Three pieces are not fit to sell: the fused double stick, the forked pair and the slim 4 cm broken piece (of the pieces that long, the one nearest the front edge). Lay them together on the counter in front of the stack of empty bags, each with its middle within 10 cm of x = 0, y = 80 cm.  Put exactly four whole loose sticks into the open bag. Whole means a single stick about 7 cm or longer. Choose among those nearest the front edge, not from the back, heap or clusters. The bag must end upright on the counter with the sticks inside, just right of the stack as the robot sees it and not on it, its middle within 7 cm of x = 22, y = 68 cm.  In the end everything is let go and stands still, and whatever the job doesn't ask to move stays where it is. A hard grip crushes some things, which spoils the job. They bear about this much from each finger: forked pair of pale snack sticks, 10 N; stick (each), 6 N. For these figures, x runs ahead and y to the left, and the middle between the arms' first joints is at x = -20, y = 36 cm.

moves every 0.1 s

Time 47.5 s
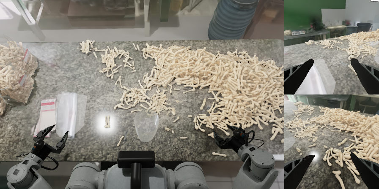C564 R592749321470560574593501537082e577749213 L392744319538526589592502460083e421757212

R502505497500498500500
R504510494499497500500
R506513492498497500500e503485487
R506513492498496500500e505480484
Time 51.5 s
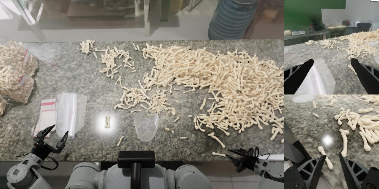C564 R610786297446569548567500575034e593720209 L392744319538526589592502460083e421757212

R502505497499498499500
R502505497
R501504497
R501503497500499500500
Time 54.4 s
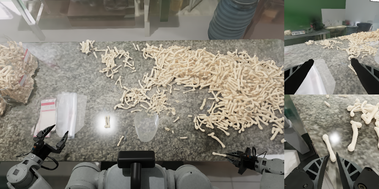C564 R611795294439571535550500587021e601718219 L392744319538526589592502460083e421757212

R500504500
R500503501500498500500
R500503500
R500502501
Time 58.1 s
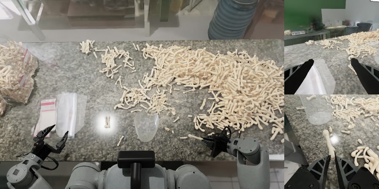C564 R569761310445576534554501584013e594720210 L392744319538526589592502460083e421757212

R454469517499492497500
R454469517500489497500e526502538
R454469517500488497500e527500547
R453468516500485498500
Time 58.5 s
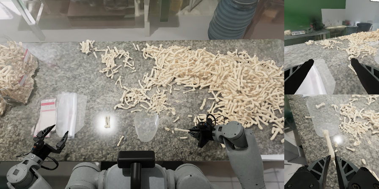C564 R549748317443578525541501591013e604718227 L392744319538526589592502460083e421757212

R454469516500483498500
R456470517500483497500
R456470517500482497500
R470480512500487498500
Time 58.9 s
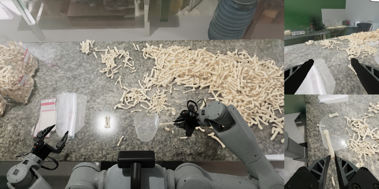C564 R531736323441580510518500598013e612706252 L392744319538526589592502460083e421757212

R485490507500493499500
R489493505500495499500
R489493505500495499500
R488493504500495499500
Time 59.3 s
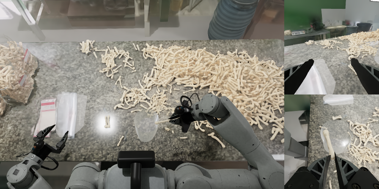C564 R526733325442581505510501600013e612700262 L392744319538526589592502460083e421757212

R488492505500495500500
R488492505500495500500
R489493505500496499500e496480513
R488495504501495499500e495478512
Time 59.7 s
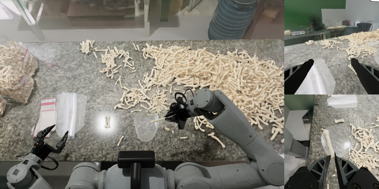C564 R521730327442581501502501600013e610694268 L392744319538526589592502460083e421757212

R489496506501496499500
R488498505500496499500
R488499505500495499500
R488499504499496499500
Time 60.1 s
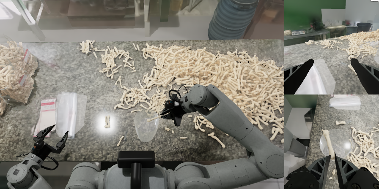C564 R516729329443582498496500600013e608688274 L392744319538526589592502460083e421757212

R490499504499497500500
R491499503500497500500
R491499503500497499500
R491499502500497499500
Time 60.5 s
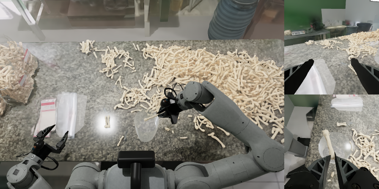C564 R512729330444583496492500600013e606684278 L392744319538526589592502460083e421757212

R493500502500497500500
R496500501
R496500501
R494500501499499500500
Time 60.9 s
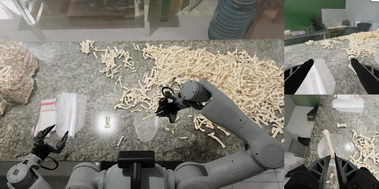C564 R510728331444583494490500599013e604683280 L392744319538526589592502460083e421757212

R494500501
R495500502500498500500
R496500501
R496500501
